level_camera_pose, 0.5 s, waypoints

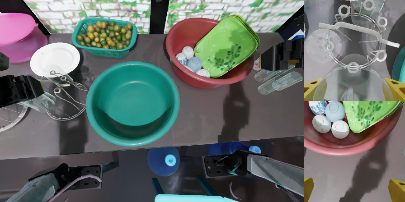R 371 261 242, -3 88 48, 100 -2 8, 85. L -357 340 164, -10 90 42, 94 -6 34, 62. Camera 570, 4 92 40, 100 -4 0
R593565311497588548600498508085 L411585291490590542594494534062

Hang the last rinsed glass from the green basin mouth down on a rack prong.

L410589291490591540594496534047
